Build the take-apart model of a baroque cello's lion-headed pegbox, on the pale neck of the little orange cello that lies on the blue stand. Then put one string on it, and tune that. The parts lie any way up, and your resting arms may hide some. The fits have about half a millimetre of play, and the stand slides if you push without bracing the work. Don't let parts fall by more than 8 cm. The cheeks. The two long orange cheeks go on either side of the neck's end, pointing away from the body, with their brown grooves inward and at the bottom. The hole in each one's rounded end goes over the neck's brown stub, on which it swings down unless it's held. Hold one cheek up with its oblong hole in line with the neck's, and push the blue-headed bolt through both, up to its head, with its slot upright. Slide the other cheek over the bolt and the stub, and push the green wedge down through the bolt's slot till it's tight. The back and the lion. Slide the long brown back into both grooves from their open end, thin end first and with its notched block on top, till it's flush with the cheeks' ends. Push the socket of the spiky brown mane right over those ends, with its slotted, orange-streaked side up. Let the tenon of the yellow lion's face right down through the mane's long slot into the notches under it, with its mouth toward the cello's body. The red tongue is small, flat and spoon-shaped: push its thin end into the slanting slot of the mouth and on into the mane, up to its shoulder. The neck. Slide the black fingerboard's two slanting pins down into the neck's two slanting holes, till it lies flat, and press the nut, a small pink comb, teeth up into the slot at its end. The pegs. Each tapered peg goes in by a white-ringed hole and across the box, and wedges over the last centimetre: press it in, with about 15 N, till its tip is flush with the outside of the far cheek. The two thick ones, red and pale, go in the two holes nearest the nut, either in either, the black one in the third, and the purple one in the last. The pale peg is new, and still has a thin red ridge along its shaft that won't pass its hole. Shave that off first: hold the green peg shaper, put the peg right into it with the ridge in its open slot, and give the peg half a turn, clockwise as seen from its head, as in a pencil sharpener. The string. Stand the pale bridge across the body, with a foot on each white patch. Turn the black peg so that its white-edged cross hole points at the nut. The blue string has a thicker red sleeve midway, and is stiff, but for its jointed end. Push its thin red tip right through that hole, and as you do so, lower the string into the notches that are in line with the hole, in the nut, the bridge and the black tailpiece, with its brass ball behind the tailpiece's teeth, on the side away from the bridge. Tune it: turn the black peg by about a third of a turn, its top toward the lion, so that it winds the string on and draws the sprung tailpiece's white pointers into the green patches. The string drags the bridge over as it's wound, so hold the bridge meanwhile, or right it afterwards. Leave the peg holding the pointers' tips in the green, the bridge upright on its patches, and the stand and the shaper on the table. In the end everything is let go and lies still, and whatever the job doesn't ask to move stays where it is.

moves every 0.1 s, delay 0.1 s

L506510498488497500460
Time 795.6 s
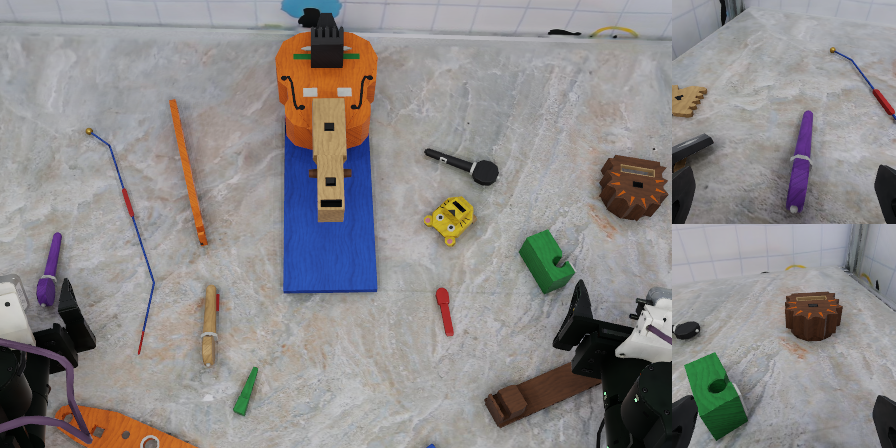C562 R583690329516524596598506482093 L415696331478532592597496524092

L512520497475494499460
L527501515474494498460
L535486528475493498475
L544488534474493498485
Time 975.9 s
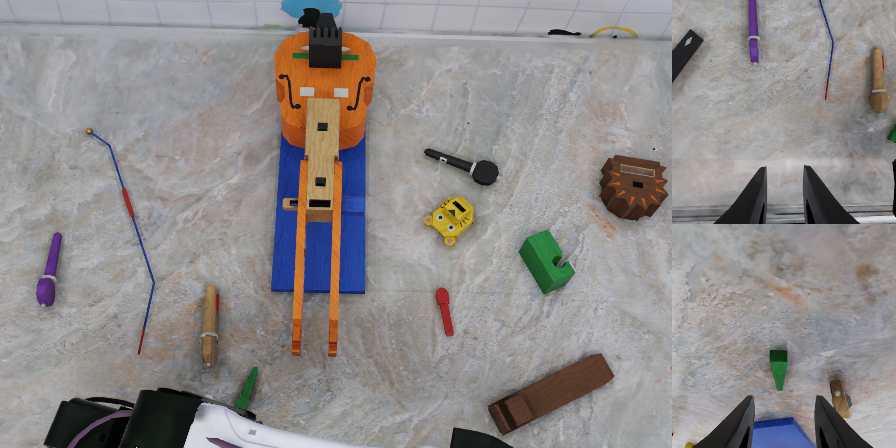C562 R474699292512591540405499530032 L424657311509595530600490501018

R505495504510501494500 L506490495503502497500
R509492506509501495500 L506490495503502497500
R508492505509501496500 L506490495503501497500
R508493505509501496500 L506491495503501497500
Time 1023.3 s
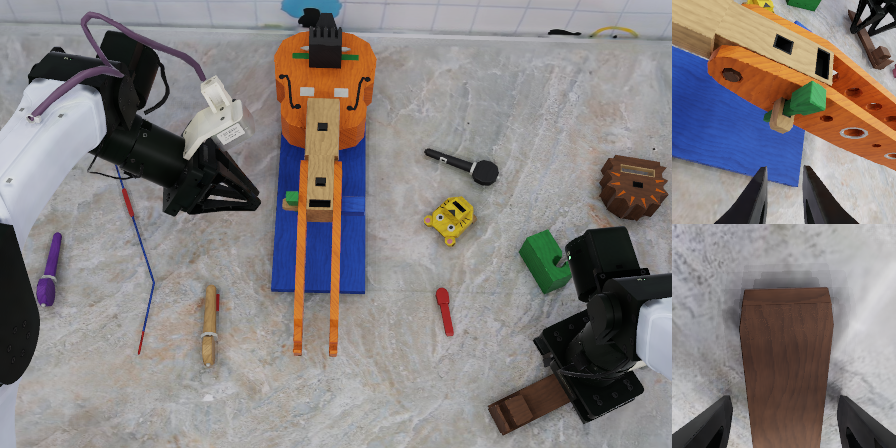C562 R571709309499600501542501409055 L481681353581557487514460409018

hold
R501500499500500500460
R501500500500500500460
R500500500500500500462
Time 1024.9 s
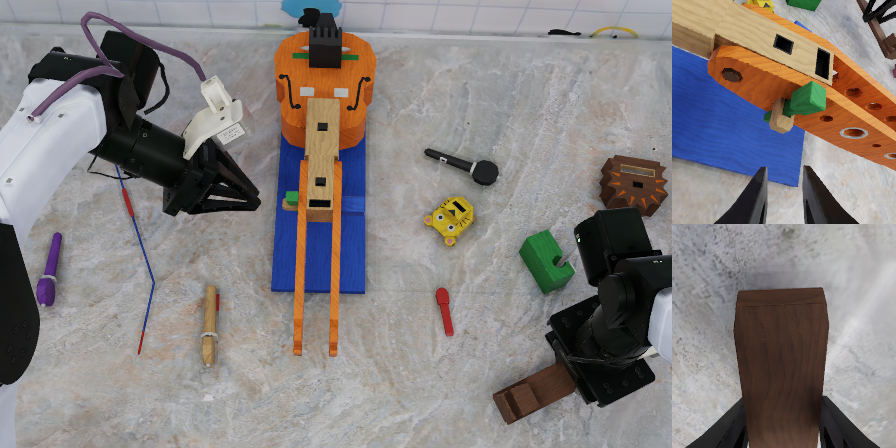C562 R571701309499600500542501409036 L481681353581557487514460409018

R500489497
R500489498
R500489499
R500489501
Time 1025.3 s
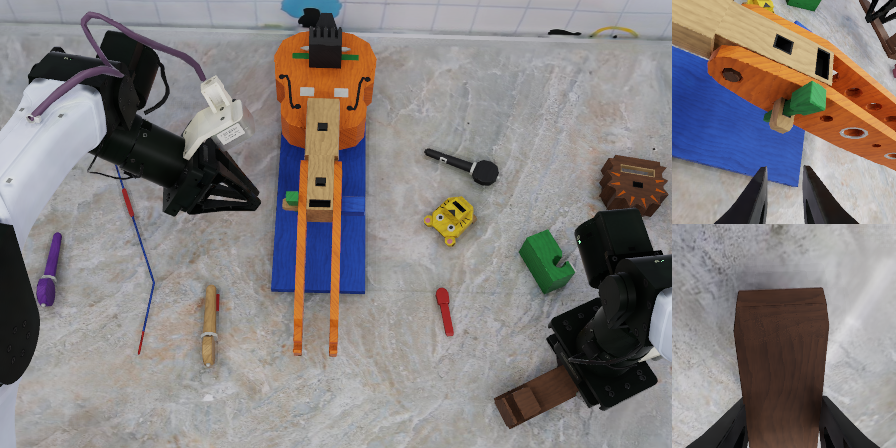C562 R571700308499600499542499409036 L481681353581557487514460409018

R499492502
R500496501
hold
hold
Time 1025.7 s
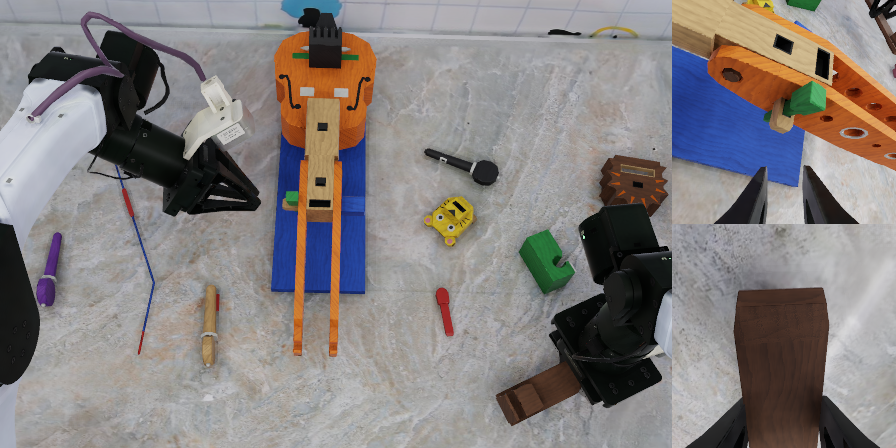C562 R571698308499600500542500409036 L481681353581557487514460409018

hold
hold
R488497490501495499490 L502500493494494498500
R476494478501491498490 L503500487488488496500
R458491466502484496490 L503500471480482493500
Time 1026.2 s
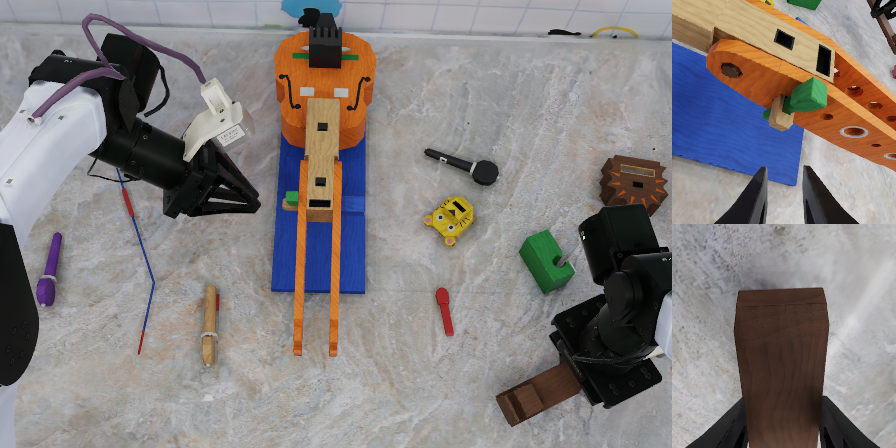C562 R568696308499600503546503411036 L481683350581557486518453413018

R449493456501480494490 L505494464477479491500
R444497456500477493490 L505492458475477490500
R443500461502476492490 L506492457474476489500
R440502471503473492490 L507495456473476489500
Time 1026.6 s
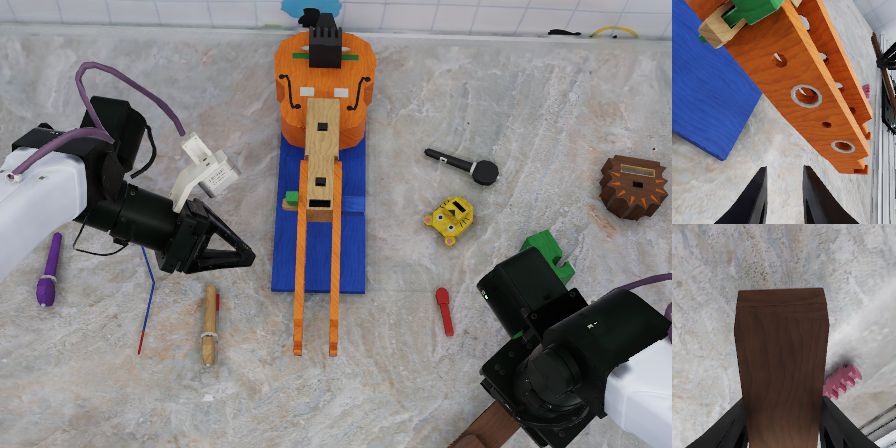C562 R546692294499600506572505431036 L479685332586550489533430437018

R435502482506471492490 L507496456472476490500
R430505495507469493490 L506496458473477490500
R427508501508467493490 L505496460475478490500
R429512510508469494490 L505496465479482491500
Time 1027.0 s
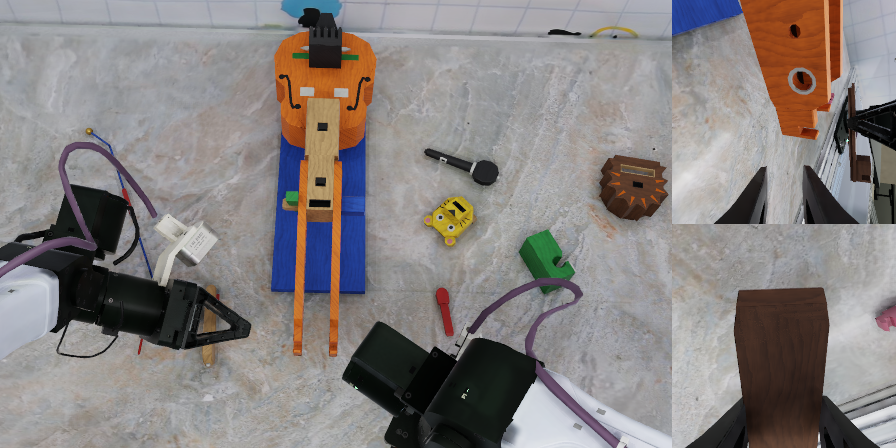C562 R520692287503600509594500465036 L479688310591542496540411476018

R430515516508469495490 L505496470483485492500
R442516519508474497490 L505496479489490494500
R452516519507478497490 L503497484493493495500
R466513515506485498490 L503496494498496496500
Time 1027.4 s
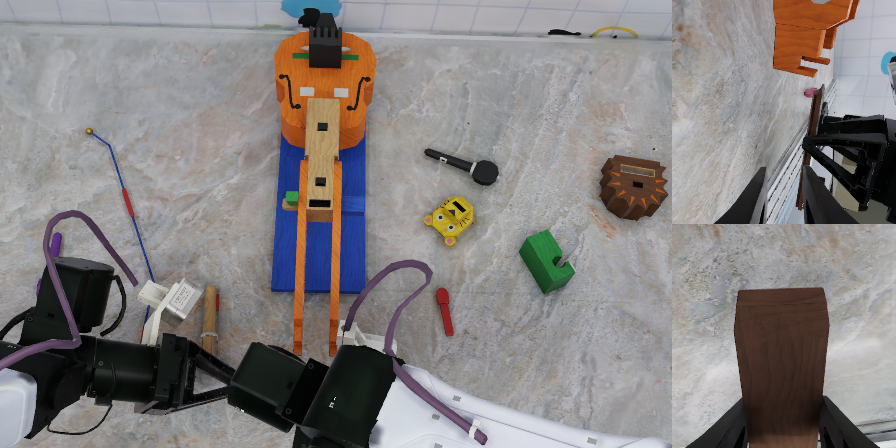C562 R503695290503599513599498488036 L479689300592538500538408495018

R475512513505489498490 L502497499502499498500
R484511512504493498490 L503496502504500498500
R489510512504495499490 L503497503504501498500
R492509512504497499490 L502497503504501498500
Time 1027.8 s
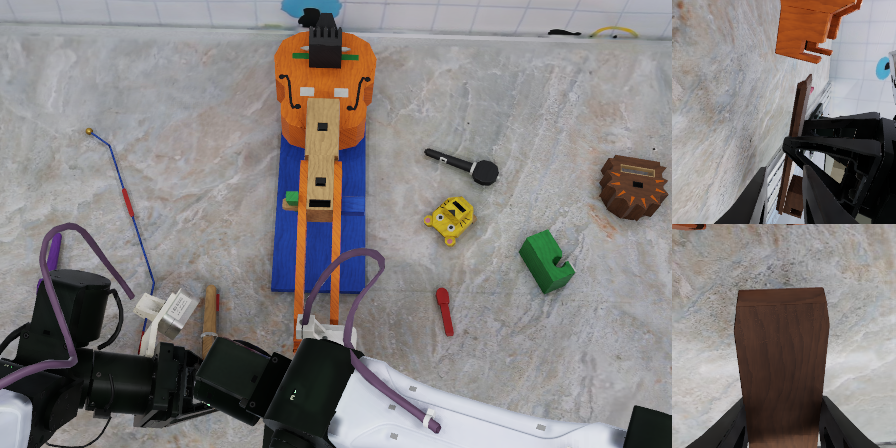C562 R499696292503599514600498494036 L479689300593538500538408497018

R494509512504497499490 L502497503504501498500
R493509512504498499490 L502497503504501498500
R493509513504498499490 L502497503504501498500
R494509512504499499490 L502497502504501499500
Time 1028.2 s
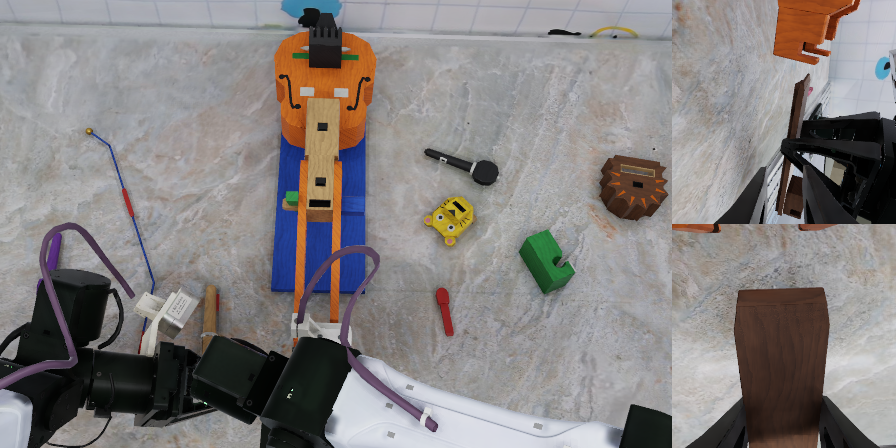C562 R498695292502599515600499495036 L479689300593537500537407496018

R495510511503499499490 L502498501
R495510511503499499490
R495510511503500499490
R495510510503500499490
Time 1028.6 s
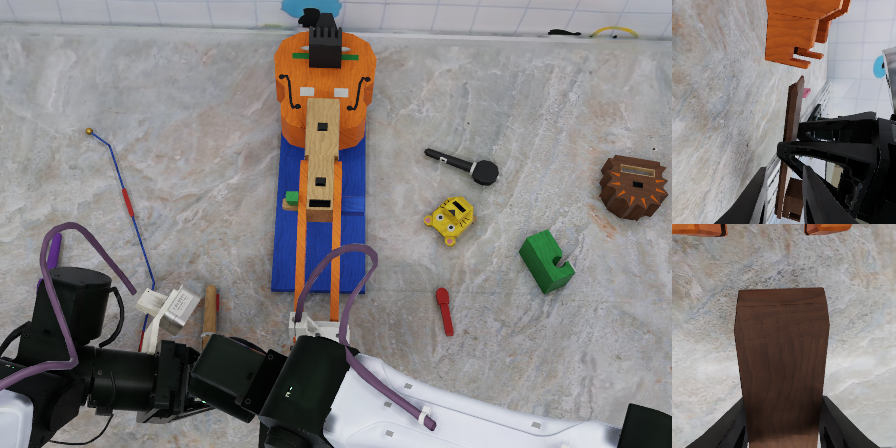C562 R498696293502599515600498496036 L480688301593537501537407493018

R496509509503500499490
R497504507
R498501504
R499499502
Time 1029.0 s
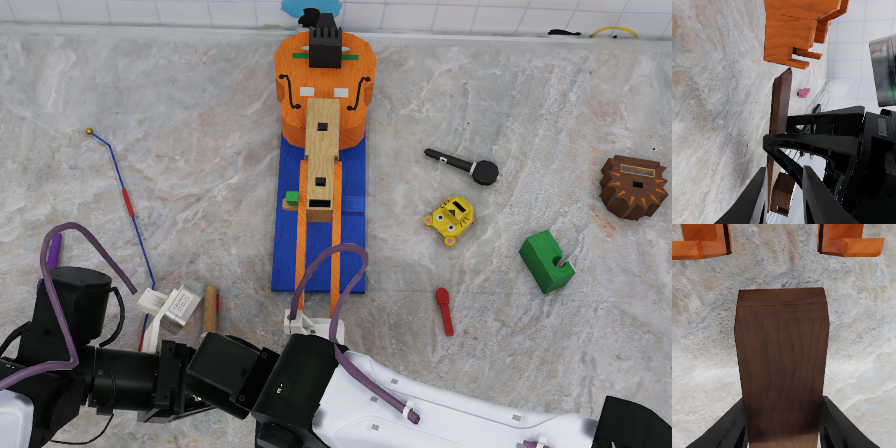C562 R497698295503598517600497496036 L480688301593537501537407493018

hold
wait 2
R500501503
R499502507501499500490
R500503506
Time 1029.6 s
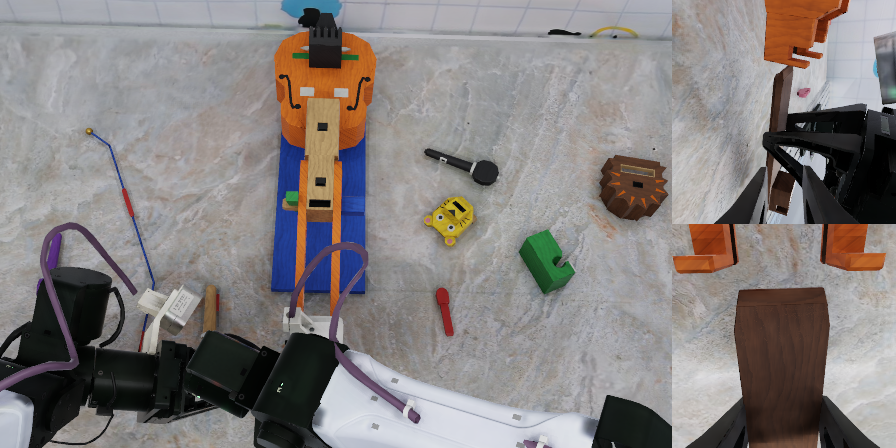C562 R497698296503598518600498496036 L480688300593537501537407493018

R500503504
R500502501
R500502500
R501502499
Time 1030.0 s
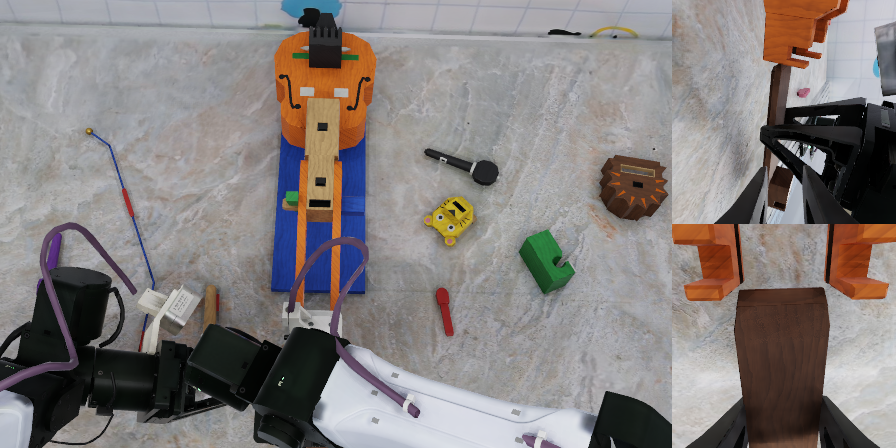C562 R496698297503598519600498497036 L480688300593537501537407493018

R501502499
R501502499
R501502499
R501502499
R501502499
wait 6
R501500501
R501500502
R501500502
R501500502
R501499502
R501499502
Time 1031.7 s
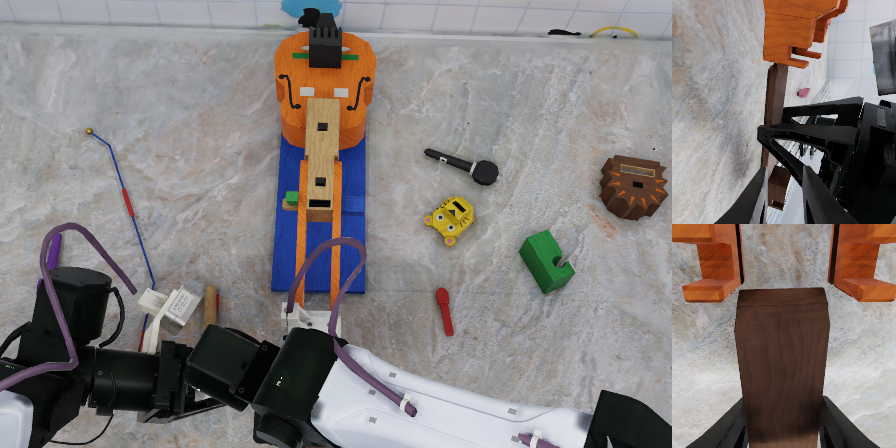C562 R497699297503598519600498497036 L480688300593537501537407493018

R501499502
hold
R500499501
R500499502
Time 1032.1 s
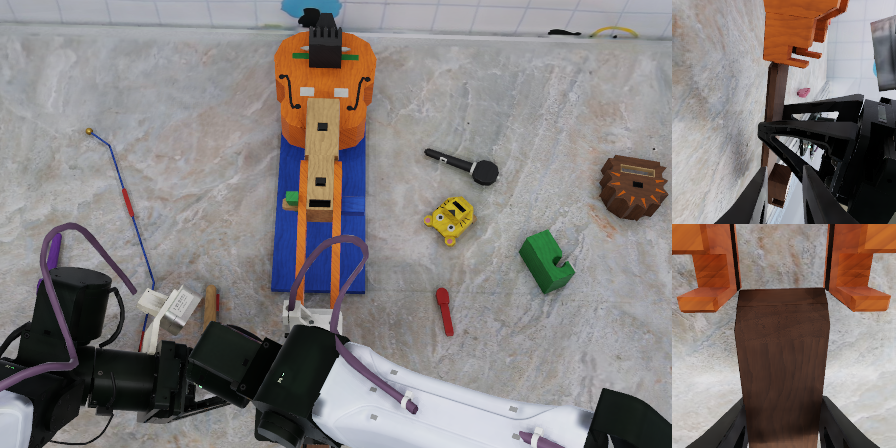C562 R497699298503598519600498497036 L480688300593537501537407493018

R500499502
hold
R500499502
R500498503
R500498508
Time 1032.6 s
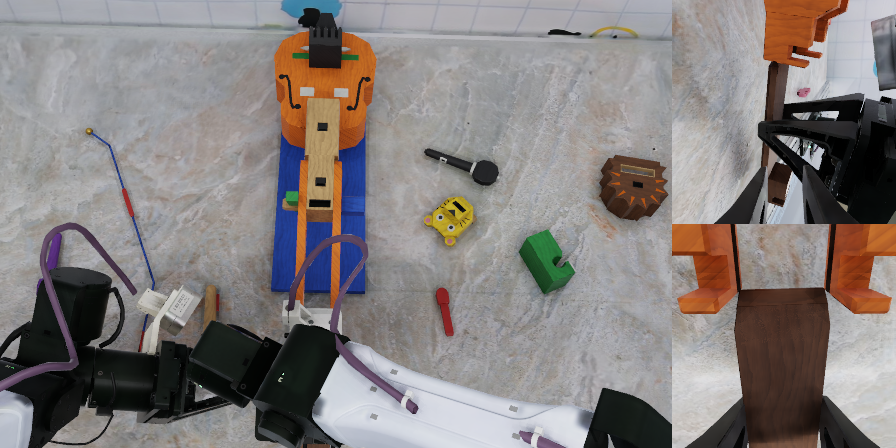C562 R497699298503598519600497497036 L480688300593537501537407493018

R500497512
R500497511
R501497508
R500498508
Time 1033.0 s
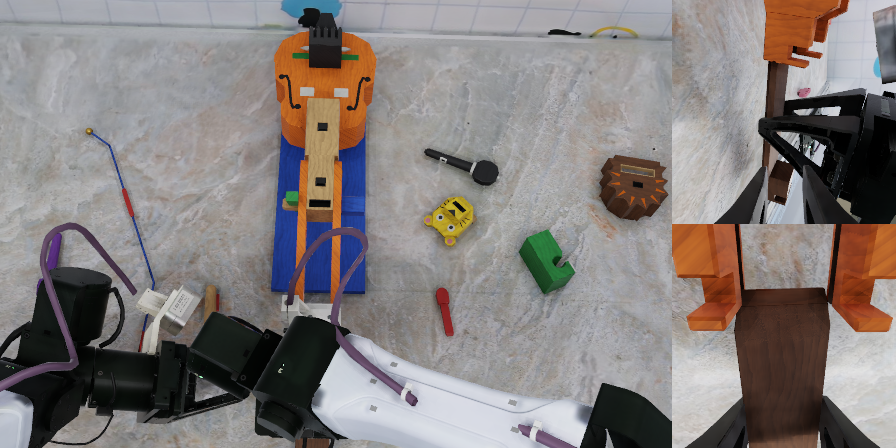C562 R497698299503598517600497498036 L480688300593537501537407493018

R500498508
R500498508
R500498508
R500498508
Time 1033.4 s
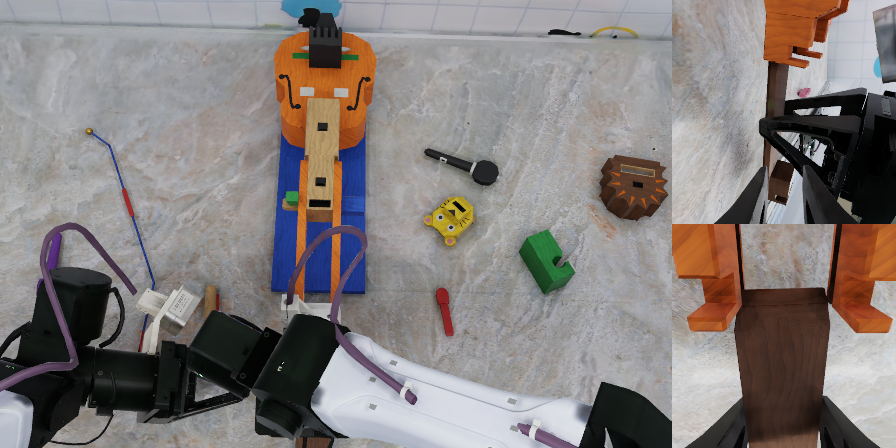C562 R497698299503599516600497498036 L480688300593537501537407493018

R500498508
R500499508502502500490
R500499508502502500490
R499499505
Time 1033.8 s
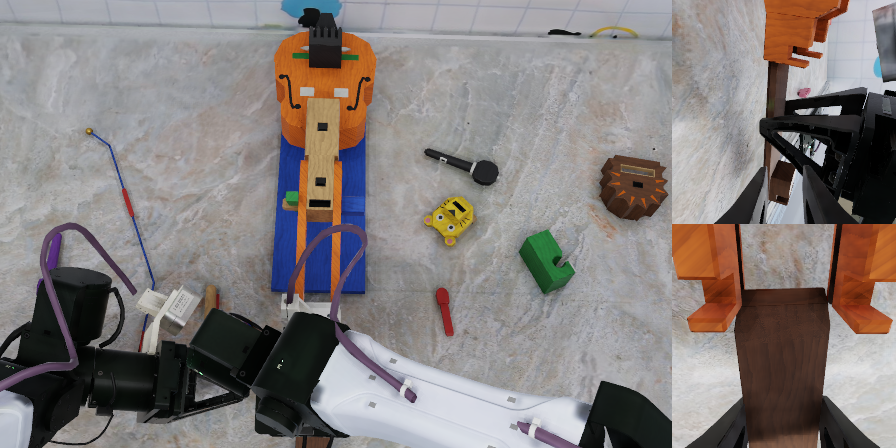C562 R497698299503599516600497498036 L480688300593537501537407493018

R498500502
R498500501
R498500499
R499500502503502501490
R499500504504502501490
R499498510505502501490
R499497515507502501490
R500496519506502501490
R500495524506502501490
R500493530506503501490
R499492535507504502490
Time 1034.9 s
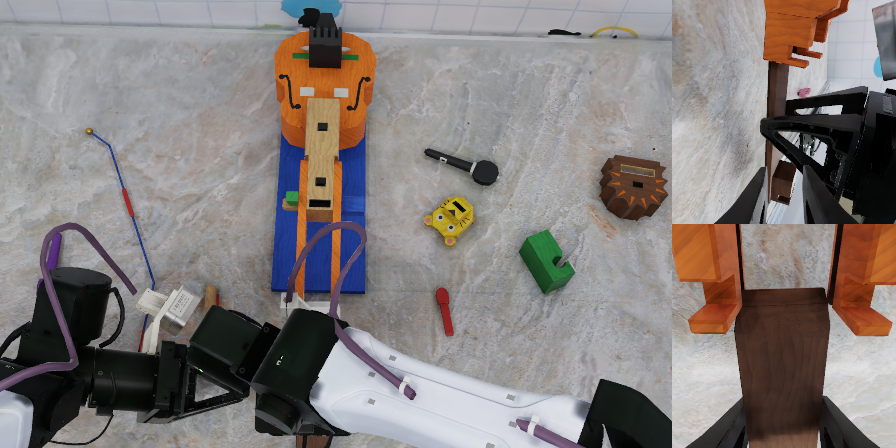C562 R497698300503599514600497499036 L480688300593537501537407493018

R499494531508504502490
R499494527509503502490
R499494523509503501490
R498494522509503501490
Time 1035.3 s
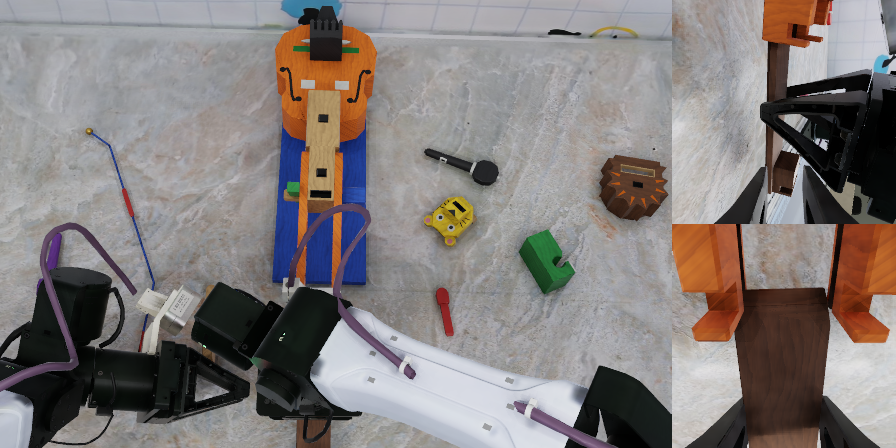C562 R497698302503599513600497499036 L480688300593537501537407493018

R499494522509503501490
R499494522509503502490
R498494522509503502490
R498494522509504502490
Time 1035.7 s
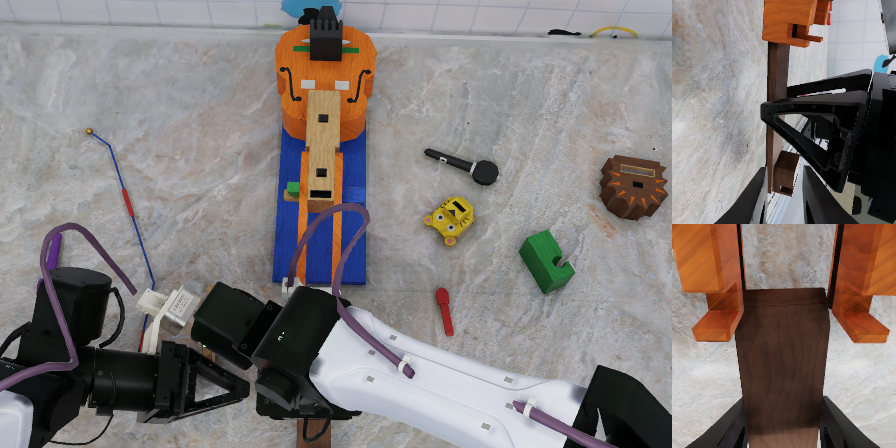C562 R497698302503599513600497499036 L480688300593537501537407493018

R498494522509504502490 L495509510497499508482
R498494522509504502490 L491517519494499517482
R498494522509504502490 L486513543493499525500
R498494522509504502490 L483508559493500529500
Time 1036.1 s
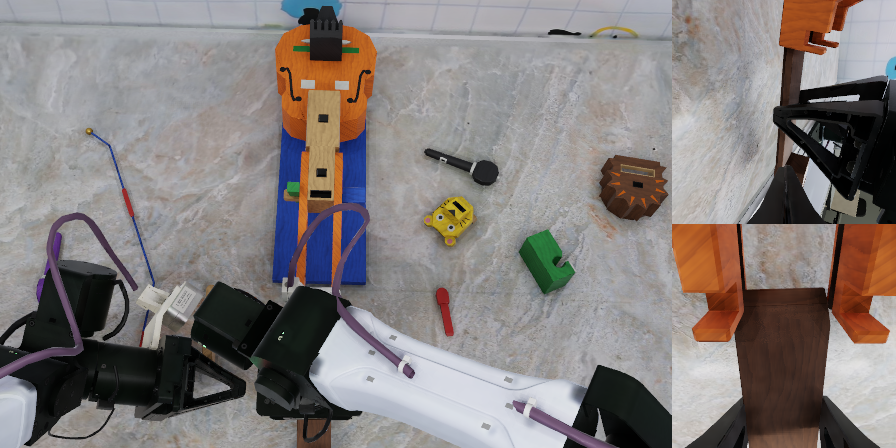C562 R497698302503599513600497499036 L479690305588547499547412496000

R498494522509504502490 L485506571494499530500
R498494522509504502490 L487511574494498531500
R498494522509504502490 L499524569495497528500
R498494522509504502490 L509533565496497524500
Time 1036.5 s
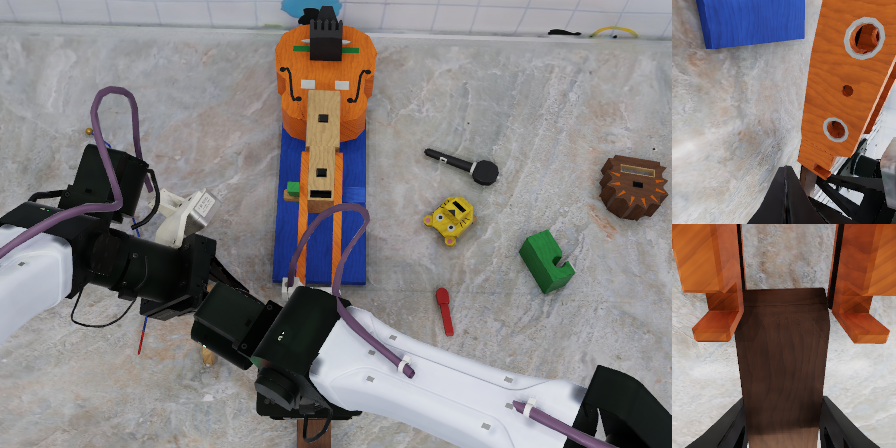C562 R497698302503599513600497499036 L480690336571570502570429494000

R498494522509504502490 L517541545496498517500
R498494522509504502490 L522542531497498511500
R498494522509504502490 L516538513496497506500
R498494522509504502490 L513532507496497503500
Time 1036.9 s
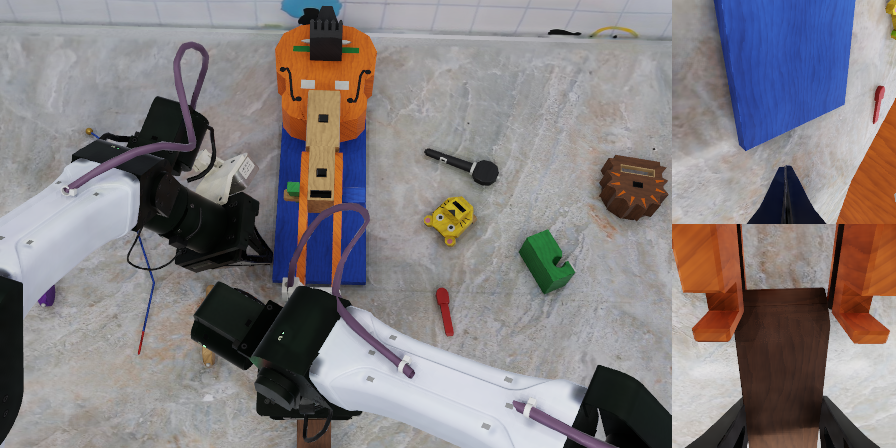C562 R497698302503599513600497499036 L485700342563578498578437495000

R498494522509504502490 L508520510498497501500
R498494522509504502490 L504515510499497501500
R498494522509504502490 L502512509499497501500
R498494522509504502490 L501510509499497501500
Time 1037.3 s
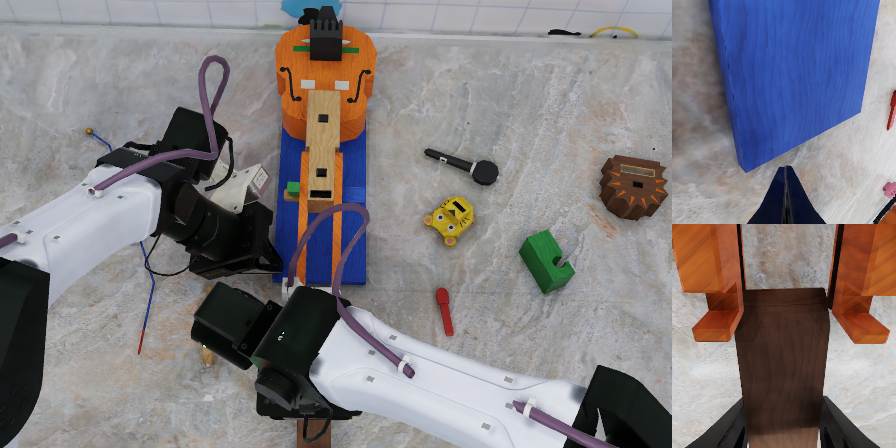C562 R497698302503599513600497499036 L487703342562578498578438495000

R498494522509504502490 L501510508499497501500
R498494522509504502490 L501510508499497501500
R498494522509504502490 L502508508
R498494522509504502490 L502504507
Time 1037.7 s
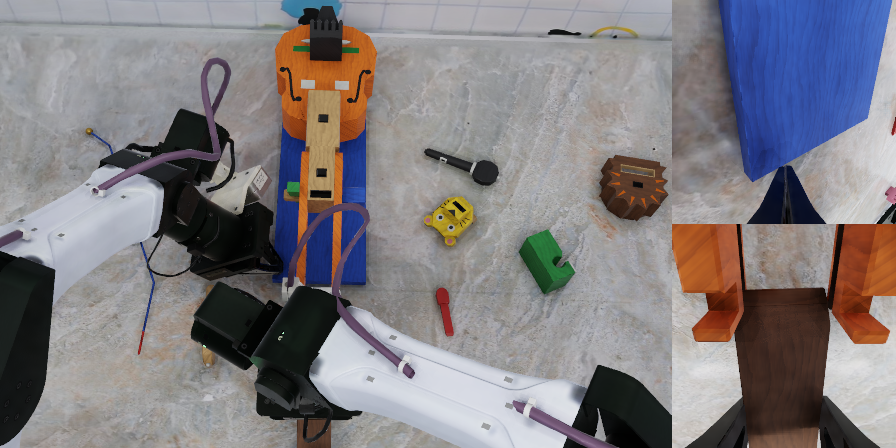C562 R497698302503599513600497499036 L487705343561579497579439497000

R498494522509504502490 L502499505
R498494522509504502490 L501497503
R498494522509504502490
R498494522509504502490
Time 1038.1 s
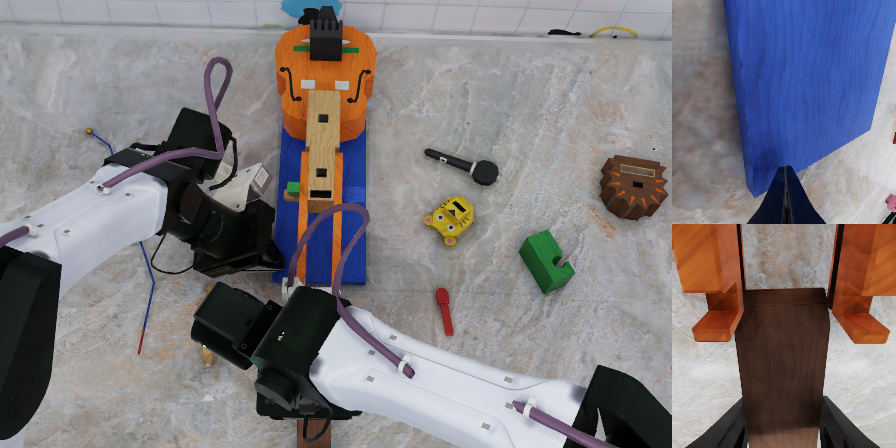C562 R497698302503599513600497499036 L487705345562579499579438498000

R498494522509504502490
R498494522509504502490
R499496515507503501490 L500503500
R499498507504502500490 L500505501
R499498509504502500490 L500508500
R499498510505502500490 L499510499
R498498510505502501490 L494515495497499503500
R499498510505502501490 L490521491495499506500
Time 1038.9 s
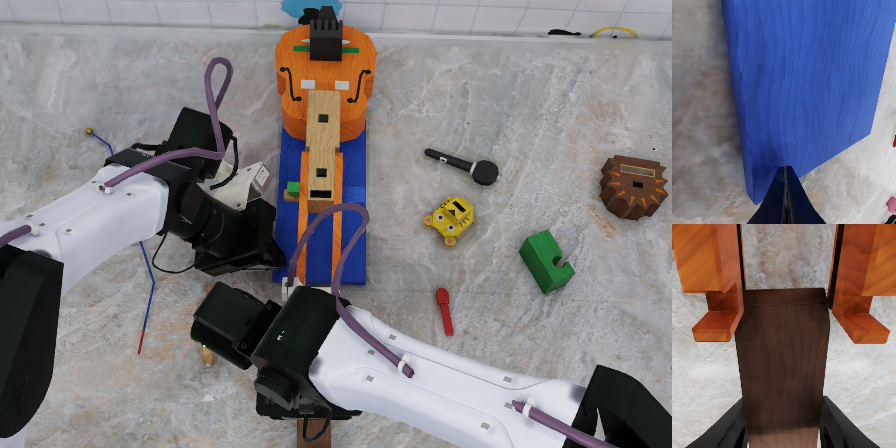C562 R497698302504599513600497499036 L488706345562579500579438497000

R498496515507503501490 L481533482491498512500
R498495520510504502490 L474543474487498516500
R497496516509503502490 L466554464483498521500
R497497512508503502490 L456567456480497527500
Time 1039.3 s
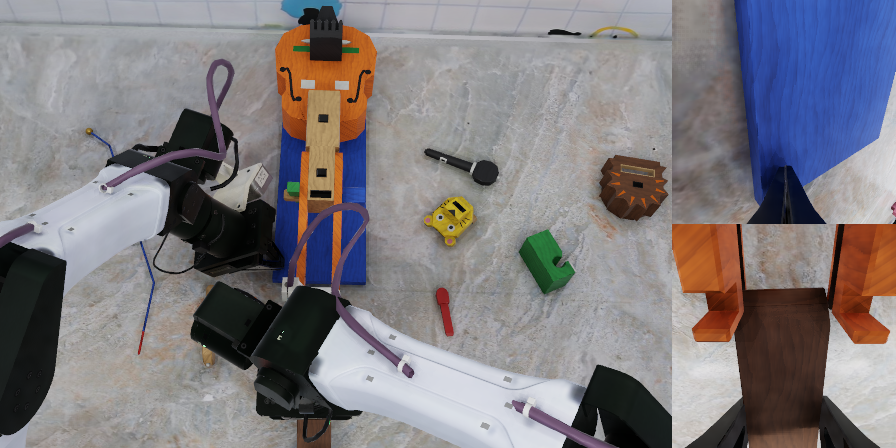C562 R497698302504599513600497499036 L487707345561580500580439498000

R497497511508503502490 L451574449477498530500
R497498509507503502490 L445582442474498533500
R498498508507503502490 L447581443474498532500
R498499506507503502490 L448579444475498531500
R498499504506503502490 L449577445475498531500
R498500503506502502490 L449577445475498531500
R498500501506502502490 L449578445475498531500
R499500500506502502490 L449577445475498531500
R498500501506502502490 L449577445476498531500
R498499502506502503490 L449577445475498531500
R498497509508503503490 L449577445475498531500
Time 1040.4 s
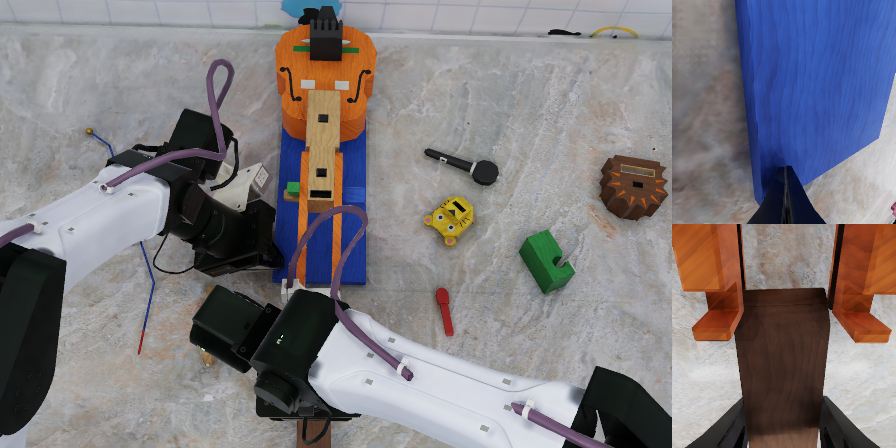C562 R497698302504599514600496499036 L487707345561580500580439498000

R498495517510504504490 L449578445475498531500
R498493521510503504490 L449577445476498531500
R498492526511503504490 L449577445475498531500
R498491530510503504490 L449577445475498531500
R498490534510504504490 L449578445475498531500
R497490536511504504490 L449577445475498531500
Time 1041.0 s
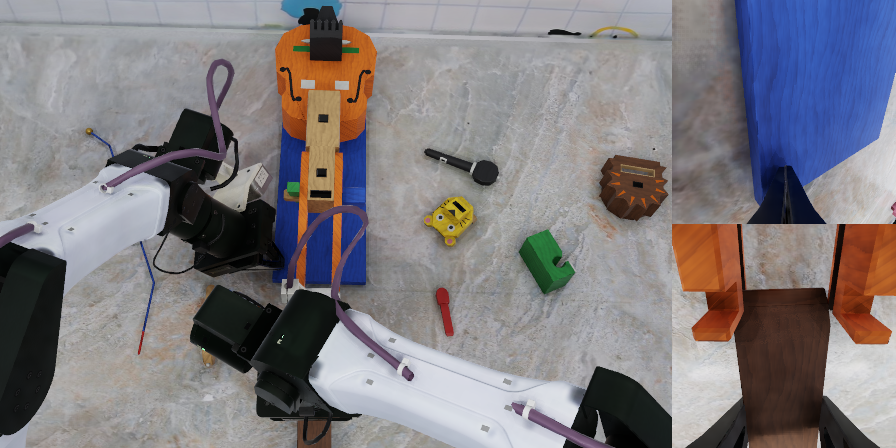C562 R497698302503599513600497500036 L487707345561580500580439498000

R497489539512505504490 L449577445475498531500
R496490539513506504490 L449577445475498531500
R496490539514506504490 L449577445476498531500
R497493532512505503490 L449577445476498531500
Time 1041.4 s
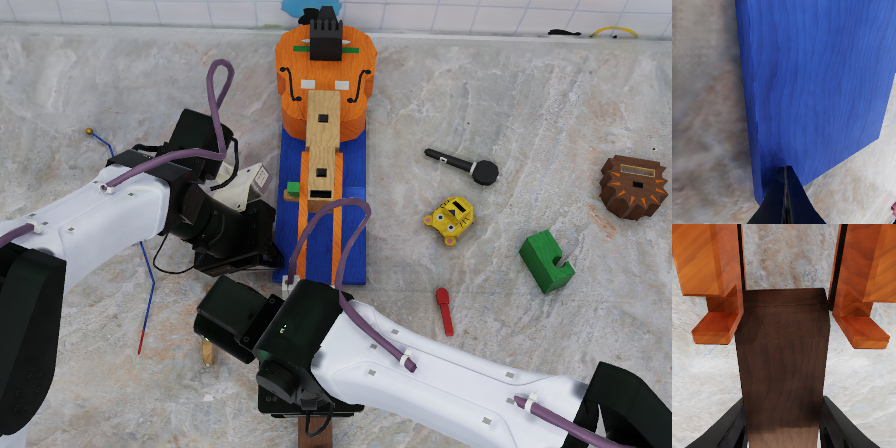C562 R497697302503599510600497501036 L487707345561580500580439498000

R497495524510504502490 L449577445475498531500
R497495525510504502490 L449578445475498531500
R497495527511504502490 L449578445475498531500
R498496524510504502490 L449577445475498531500
R498497522508504501490 L449577445475498531500
R498497522508504501490 L449577445475498531500
R498497522508504501490 L449577445475498531500
R498497522509504502490 L449577445475498531500
